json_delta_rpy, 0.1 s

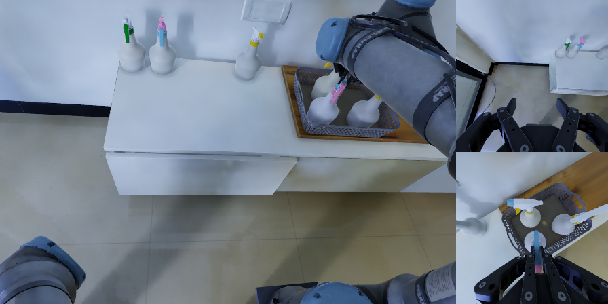R 572 -508 218, 25 -16 -96, -55 -83 0, 14. L 372 371 418, 48 2 -88, 3 -100 -1, 88. Camera 10 -20 734, 52 -20 -83, -10 -98 17

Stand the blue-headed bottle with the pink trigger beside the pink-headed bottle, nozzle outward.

{"right": {"position": {"x": -0.3, "y": -0.9, "z": 0.4}, "rotation": {"roll": 0.0, "pitch": -0.2, "yaw": 0.0}, "grip": 0.00}}
